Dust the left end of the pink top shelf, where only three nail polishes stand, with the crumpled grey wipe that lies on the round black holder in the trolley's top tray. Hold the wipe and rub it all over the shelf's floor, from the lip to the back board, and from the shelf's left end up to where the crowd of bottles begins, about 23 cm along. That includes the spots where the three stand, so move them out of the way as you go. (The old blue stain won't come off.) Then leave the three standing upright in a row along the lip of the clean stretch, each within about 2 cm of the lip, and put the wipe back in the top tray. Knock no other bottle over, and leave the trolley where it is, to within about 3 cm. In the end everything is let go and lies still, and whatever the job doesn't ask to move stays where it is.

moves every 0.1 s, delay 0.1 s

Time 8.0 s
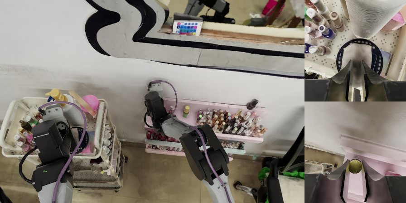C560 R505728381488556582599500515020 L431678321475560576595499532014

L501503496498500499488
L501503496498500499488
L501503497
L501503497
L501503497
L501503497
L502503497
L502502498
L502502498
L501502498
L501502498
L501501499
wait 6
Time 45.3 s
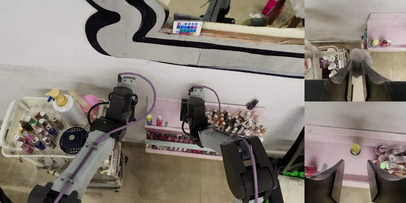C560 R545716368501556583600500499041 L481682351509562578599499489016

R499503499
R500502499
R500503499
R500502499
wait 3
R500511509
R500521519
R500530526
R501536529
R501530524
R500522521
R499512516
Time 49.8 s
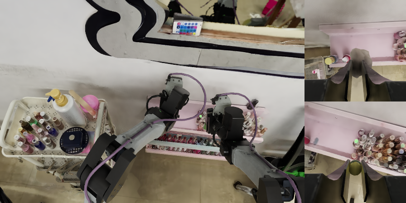C560 R568700349485556582598500518019 L525702363512564576599499485016

R537498475499485500490 L518567519503495500490
R528499478499485500490 L513569518503496500490
R515496483500487501490 L510561516504497499490
R508494489501488501490 L509553515505497498490
R500491494502491501490 L508543513506498498490
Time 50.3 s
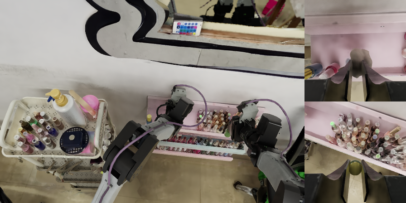C560 R585702343479558579597501526019 L528726366509566574599501487016

R496491498502493500490 L507539511506498498490
R494493498502495500490 L506533509505498499490
R495493498501496501490 L504530507504498500490
R495493499501497501490 L502522506503498500490
R496493499501497501490 L500520503
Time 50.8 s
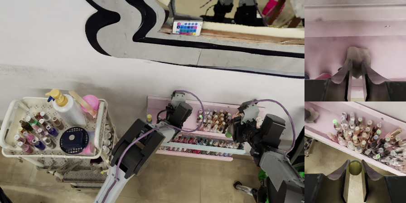C560 R584702343474557578595501531019 L530735369511563577599498487016

R497493500 L499518500
R498493500 L499517499
R499494500 L499518500
R500494500 L499518500
R501494501 L498516499
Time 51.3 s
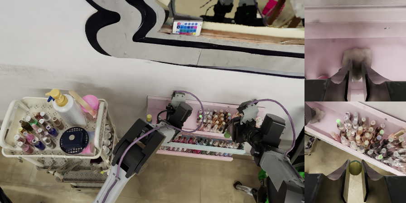C560 R583702342471557577594502534019 L531736370511561578599498488016

R501494501 L496515496499499503490
R501496501 L496511494498499502490
L499503496
L499502497
L499501497
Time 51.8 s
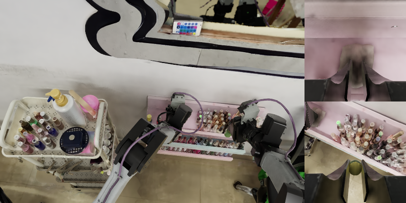C560 R583700342472556578594501534019 L530740370509561578599499489016

L499501497
L499502497
L499502497
L499502497
L499502497
L499502497
L499501498
L499501498
L499501498
L499501498
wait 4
L502500506505500500490
L505500514510500500490
L517499512509505499490
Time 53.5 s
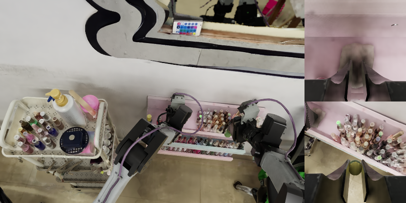C560 R583700342472556578594501534019 L530740370509561579599499490016

L528499510508510499490
L540499506505514499490
L551499503504518499490
L555499501503520499490
L554499499502521499490
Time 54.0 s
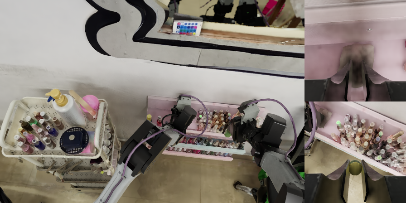C560 R583700342472556578594501534019 L539740371516556581598500481016

L537500495498513500490
L521500491495505501490
L498500495495498501490
L483501500496494500490
L469500503497490500490
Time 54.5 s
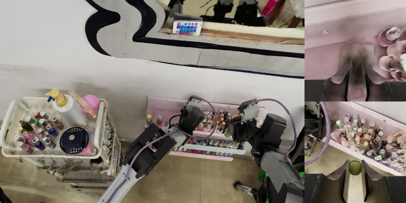C560 R583700342472556578594501534019 L548740369524557579596499471016

L458501503497487501490
L451501507498485502490
L447501510499484502490
L457501503496487503490
L468501495493491503490
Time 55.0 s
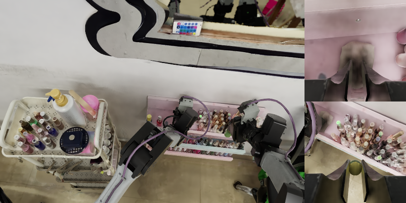C560 R583700342472556578594501534019 L538740368516558580598498482016

L491501493493496503490
L508500493494499503490
L523499493496502503490
L534499494496504503490
L542500494498506501490
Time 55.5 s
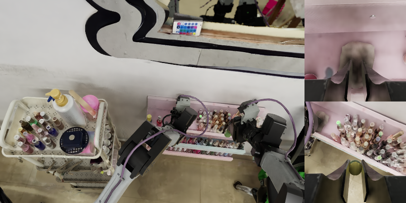C560 R583700342472556578594501534019 L537740366512562577599499485016

L542501498499506500490
L525501495497497501490
L512501491493490501490
L493502494494490501490
L480504496495494501490
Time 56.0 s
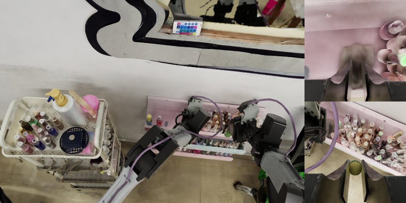C560 R583700342472556578594501534019 L548739364511565575599500485016

L469505498496497501490
L458503500497499501490
L454501502496500502490
L454501502496501503490
L472498501496503503490
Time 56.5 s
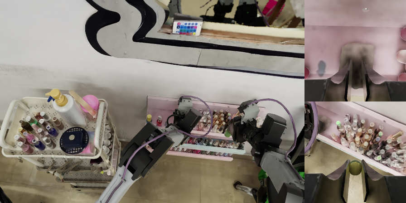C560 R583700342472556578594501534019 L537740364508565576600497492016

L488494500497504503490
L496494499497504503490
L497494499497503503490
L498494499497503502490
L498493499497503502490
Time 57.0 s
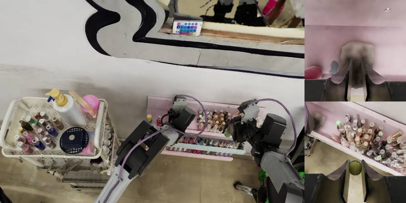C560 R583700342472556578594501534019 L533740365508565575600498492016

L498493499497503502490
L498493499497503502490
L498494500498502502490
L499494501
L502494501
L503495502
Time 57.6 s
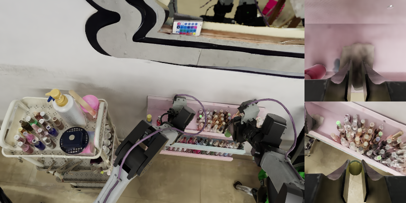C560 R583700342472556578594501534019 L531740364507568573599500490016

L504496503
L504496504
L504496504
L503496503
L503497503
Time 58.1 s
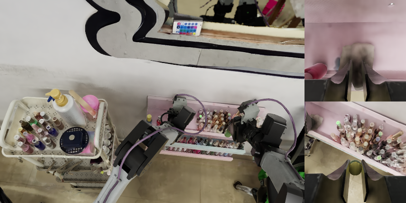C560 R583700342472556578594501533019 L531740364507569572599501489016

L503497503
L503497503
L503497503
L504497507504500498490
L505497511506500498490
L506498514508500497490
L508498518510500497490
L508499518510500497490
L507502517510500498490
L504505514508499498490
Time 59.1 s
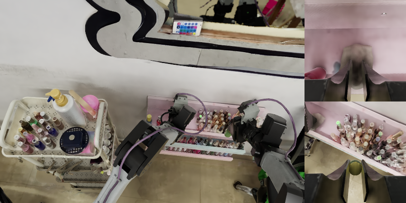C560 R583700342472556578594501533019 L533738366509565575599500488016

L502507511506499499490
L501509509505498500490
L500510508504498500490
L500510508504498500490
L498509506504498500490
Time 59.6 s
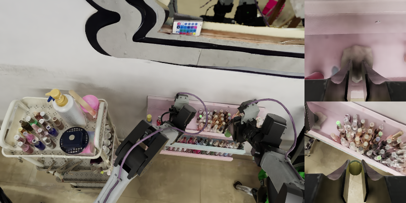C560 R583700342472556578594501533019 L534738368511563577599499487016

L498504505504498500490
L499498505503498500490
L499498502
hold
hold
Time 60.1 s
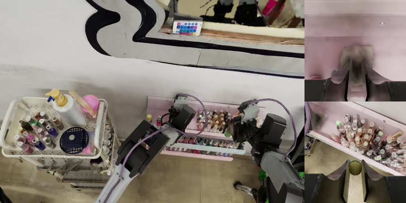C560 R583700342472556578594501533019 L533739369509560579599500489016

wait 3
L504503493
L507505487498500500490
L516505486
L526505484
L534505485497500500490
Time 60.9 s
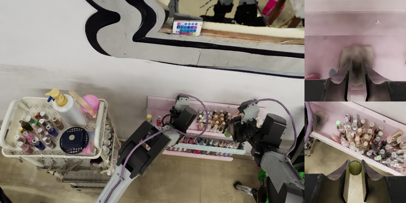C560 R583700342472556578594501533019 L536739368509560580599500489016

L535505487496499501490
L525506488496498501490
L515508489495497502490
L501511489495497503490
L495511492495497503490
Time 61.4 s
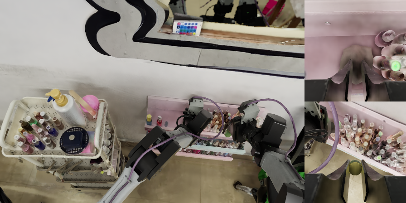C560 R583700342472556578594501533019 L550738366512558580599498487015

L494510492495498503490
L495508493496499503490
L496507493496499502490
L496506494497499502490
L497506494497499502490
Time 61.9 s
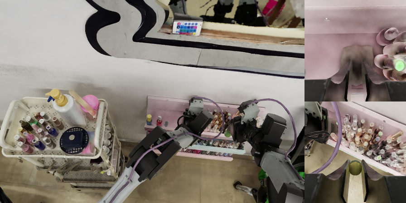C560 R583700342472556578594501533019 L549739365510560579599499489016

L498504496
L499503497
L500502497
L500502498
L500502499
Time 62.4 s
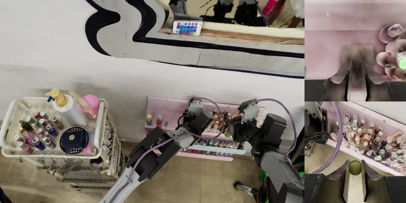C560 R583700342472556578594501533019 L549740364508562578599500489016

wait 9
L495485500
L491471501499500500490
L482450499
L476428497498500500490
R487502505500501500490 L470412493498501499490
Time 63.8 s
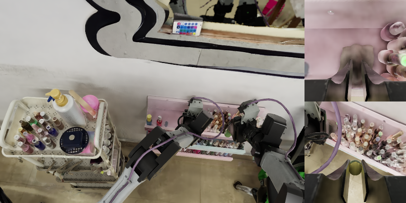C560 R583700342472556578594501533019 L547737363507563577599502490015

R473504510500502500490 L468406492
R455507517500504500490 L463412486499501498490
R441511522500505501490 L459421479499500499490
R439514525499508501490 L453432472498498500490
R442518526498511502490 L449438468499497500490
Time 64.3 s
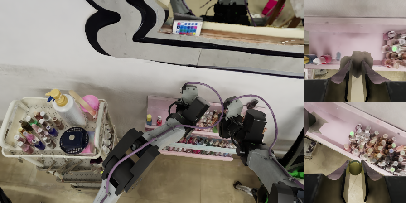C560 R568700347471556578594499535019 L536707359507564577600500492016

R445516529499513501490 L445442465500495500490
R446508535502514501490 L443444464501493499490
R446501540504514501490 L441446464501492499490
R445501540504514501490 L439447463502490499490
R448513536503513501490 L436449463502489499490
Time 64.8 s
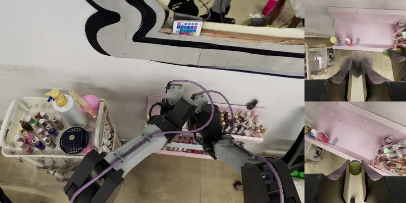C560 R541708355476559577595500530019 L518688346503565576600500496016

R450524532502512501490 L435452461502488500490
R467538523502510501490 L434454461502488500490
R481546517502509501490 L434457459502488501490
R493538511503507501490 L431461460501489501490
R496528510504506501490 L429465460501489501490
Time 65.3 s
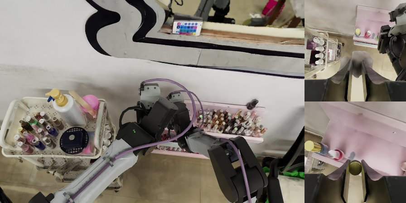C560 R525721362482559579597499523019 L498668334495562578600498507016

R495519506504504501490 L424472464500490502490
R495523501502503501490 L422478466499492502490
R495517500 L421487472498495502490
R497513499 L425493475498499502490
R498511498 L430499479498503502490
